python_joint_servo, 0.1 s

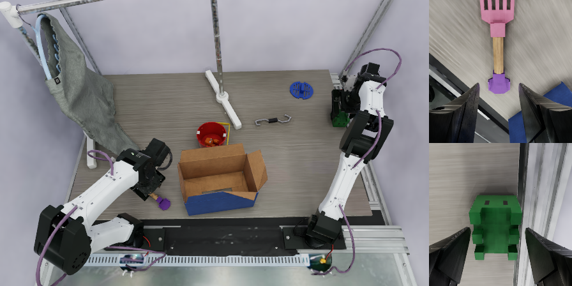R joints -23 142 129 -58 -7 -20, 486 -507 40, 34 -1 -94, -4 -100 0, 71. L joints -27 64 42 -65 -20 -80, 154 251 74, 20 27 -94, 80 -60 -1, 47. Camera -175 17 950, 51 1 -86, -1 -100 -2
right.servo_j([-0.406, 2.484, 2.254, -1.021, -0.124, -0.355])
right.gripper.move(0.071)
left.servo_j([-0.472, 1.117, 0.741, -1.141, -0.344, -1.400])
left.gripper.move(0.047)

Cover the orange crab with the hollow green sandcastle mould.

right.servo_j([-0.408, 2.478, 2.252, -1.018, -0.127, -0.358])
right.gripper.move(0.031)
left.gripper.move(0.046)
